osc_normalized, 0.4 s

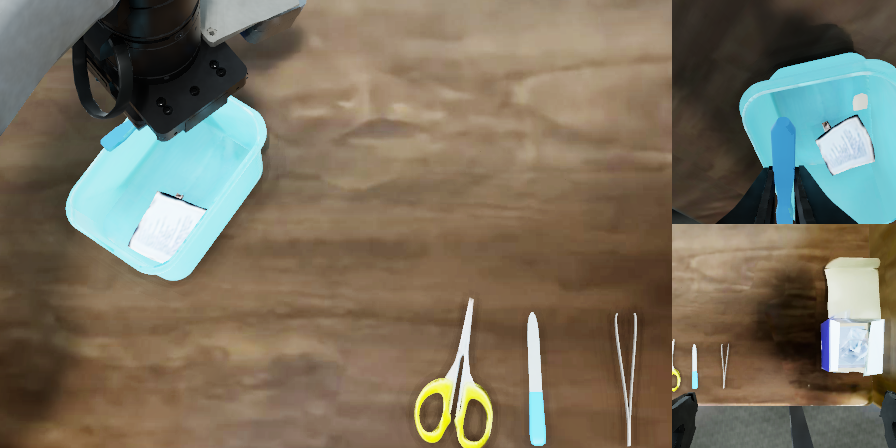R 275 -260 309, 46 -2 -89, -1 -100 2, 90. L 426 169 101, 3 19 -98, -74 -65 -16, 9. Camera 148 -2 700, 30 8 -95, 2 -100 -8

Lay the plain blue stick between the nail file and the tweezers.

[0.000, 0.000, 0.000, 0.000, 0.000, 0.000, -1.00, -0.046, -0.088, 0.135, -0.030, -0.018, 0.069, 0.91]
